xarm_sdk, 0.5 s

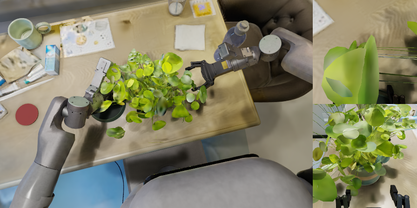R 359 -153 137, 1 91 -42, 100 -2 0, 70. L 444 135 24, 48 -39 -78, -63 -78 0, 70. Camera 131 42 871, 23 -6 -97, -27 -96 0
right.set_servo_cartesian([358.7, -152.8, 137.0, -179.9, -65.4, 88.9])
right.set_gripper_position(850)
left.set_servo_cartesian([443.6, 135.1, 23.6, -180.0, -38.3, -39.0])
left.set_gripper_position(850)

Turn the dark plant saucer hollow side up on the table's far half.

right.set_servo_cartesian([358.8, -152.8, 137.2, -179.8, -65.3, 89.0])
left.set_servo_cartesian([420.2, 154.2, 22.6, -179.9, -38.2, -39.0])
